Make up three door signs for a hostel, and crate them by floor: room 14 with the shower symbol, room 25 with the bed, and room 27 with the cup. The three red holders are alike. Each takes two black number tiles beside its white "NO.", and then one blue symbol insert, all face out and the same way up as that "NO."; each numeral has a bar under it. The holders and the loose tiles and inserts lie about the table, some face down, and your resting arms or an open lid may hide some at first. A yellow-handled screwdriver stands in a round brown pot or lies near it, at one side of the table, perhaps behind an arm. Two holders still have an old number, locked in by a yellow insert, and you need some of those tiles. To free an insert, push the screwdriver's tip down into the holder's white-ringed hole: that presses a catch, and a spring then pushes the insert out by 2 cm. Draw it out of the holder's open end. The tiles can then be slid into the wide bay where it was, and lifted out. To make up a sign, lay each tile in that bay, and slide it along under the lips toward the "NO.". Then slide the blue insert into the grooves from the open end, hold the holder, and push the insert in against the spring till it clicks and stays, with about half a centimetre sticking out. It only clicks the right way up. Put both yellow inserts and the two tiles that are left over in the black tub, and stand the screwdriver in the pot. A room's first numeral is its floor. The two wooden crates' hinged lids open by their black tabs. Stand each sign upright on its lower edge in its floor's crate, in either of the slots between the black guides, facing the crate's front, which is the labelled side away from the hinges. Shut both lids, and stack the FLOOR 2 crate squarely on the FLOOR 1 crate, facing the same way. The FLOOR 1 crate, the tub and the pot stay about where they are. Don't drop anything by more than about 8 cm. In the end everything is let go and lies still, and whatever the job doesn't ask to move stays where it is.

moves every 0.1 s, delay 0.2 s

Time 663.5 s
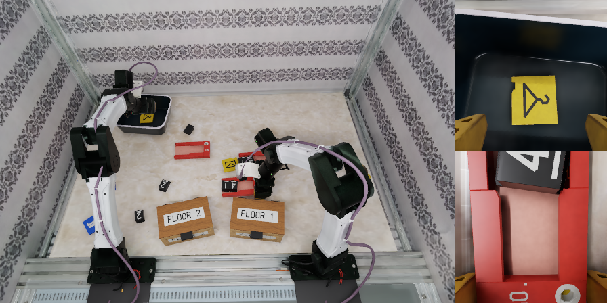C556 R519720357466594497493501600070 L408697437499581558600503498073

L553489462491524504500
L548498464492522503500
L541506462490520503500
L537508461490519503500
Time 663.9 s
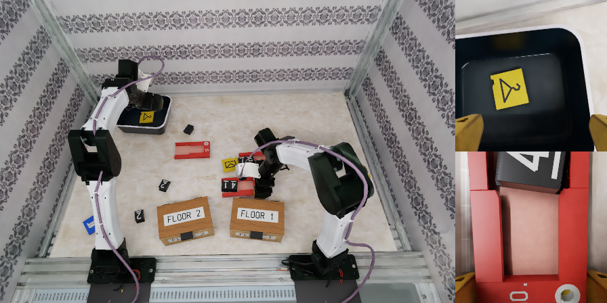C556 R519720357466594497493501600070 L420689430505584555598507479076

L538507461490519503500
L540504460491520503500
L542502460491520503500
L540503459491519503500
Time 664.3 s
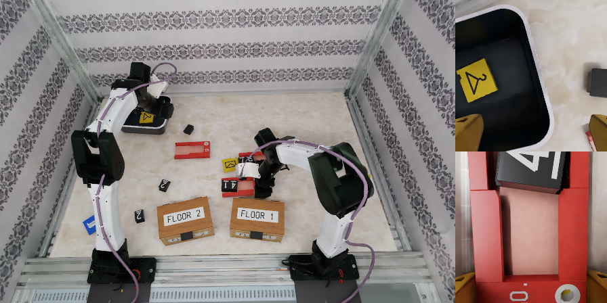C556 R519720357466594497493501600070 L433690421511588546591509460076

L539504459491519503500
L538506457490519503500
L537506458490519503500
L537507458490519503500
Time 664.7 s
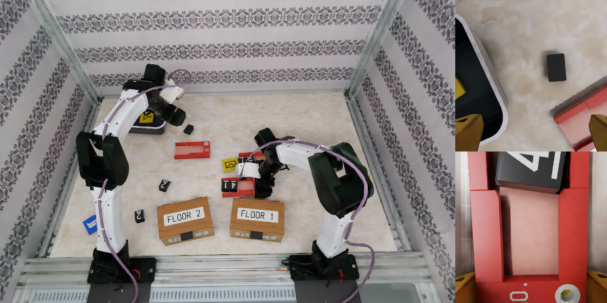C556 R519720357466594497493501600070 L446689413515591540582511444076

L537507457490519503500
L536507458491519502500
L536507457491519502500
L535507457491519503500
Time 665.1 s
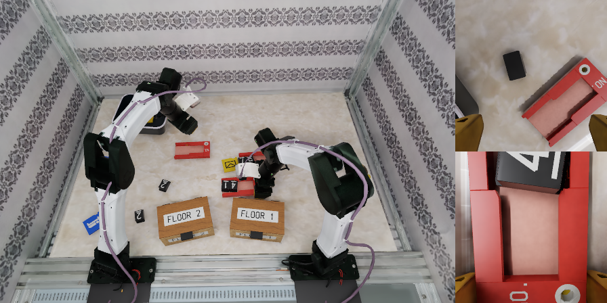C556 R519720357466594497493501600070 L457690405518593533572510432076

L534508458491519503500
L534510458490520503500
L534511459490520503500
L534512461491519503500
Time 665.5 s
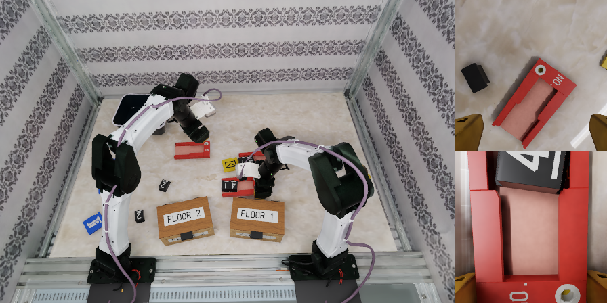C556 R519720357466594497493501600070 L469691397520595525558509419076

L536515465491519503500
L538520467491520503500
L537525469491520503500
L529536474490517504500
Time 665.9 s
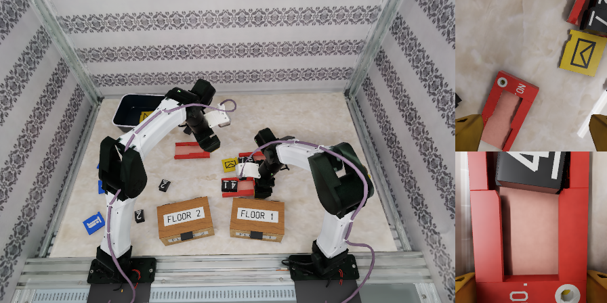C556 R519720357466594497493501600070 L481690388522596519542508410076

L521541479490514504500
L515540485491511503500
L511536488492509503500
L511531489493508502500
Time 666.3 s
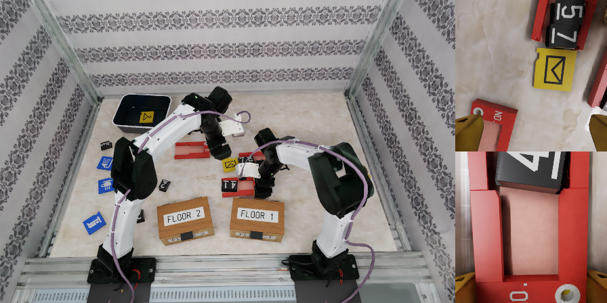C556 R519720357466594497493501600070 L491697383522597512527506404076

L509529490494506501500
L508527491494505501500
L506526492494503500500
L504529491493502501500
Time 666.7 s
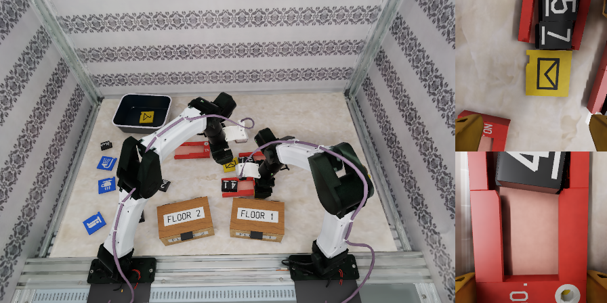C556 R519720357466594497493501600070 L493701382521597510523505403076

L504531490493502501500
L503533488492502502500
L502532487492502502500
L501531486492502502500
